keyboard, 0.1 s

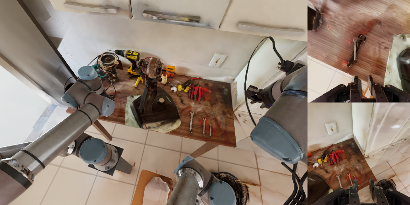R 384 414 247, 31 88 35, 79 -3 -62, 27. L -301 770 433, -1 100 0, 98 1 22, 25. Camera 911, 1 86 51, 100 -1 0

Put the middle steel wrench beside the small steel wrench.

L> a2 f10 w2 x1
